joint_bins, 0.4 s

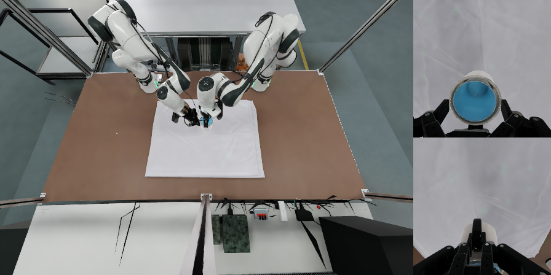R joints 27 16 15 -116 28 147 114, 469 -47 196, 2 44 -90, -100 7 1, 18. L joints -40 29 -11 -84 5 113 -138, 475 14 232, 0 0 -100, 100 -7 0, 89. Camera 871 19 1034, -32 -1 -95, 1 100 -1

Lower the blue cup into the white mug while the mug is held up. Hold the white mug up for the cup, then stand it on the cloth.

128 147 130 125 136 148 115 0 136 109 128 118 125 120 136 255
